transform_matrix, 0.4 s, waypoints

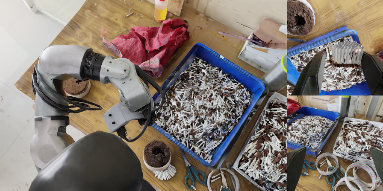R 176 -261 218, 85 45 -26, 46 -89 -1, 82. L 221 87 131, 11 -3 -99, 31 95 0, 45. Camera 102 -44 756, 23 26 -94, 71 -70 -2
right matrix: 0.235 0.465 0.854 0.176 0.117 -0.885 0.450 -0.261 0.965 -0.006 -0.262 0.218; gripper: 0.082
left matrix: -0.946 0.305 0.112 0.221 0.304 0.952 -0.031 0.087 -0.116 0.004 -0.993 0.131; gripper: 0.045

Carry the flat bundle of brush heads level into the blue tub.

right matrix: 0.234 0.465 0.854 0.176 0.118 -0.885 0.450 -0.261 0.965 -0.005 -0.262 0.218
left matrix: -0.987 0.105 0.118 0.273 0.106 0.994 -0.005 0.047 -0.117 0.007 -0.993 0.109; gripper: 0.035
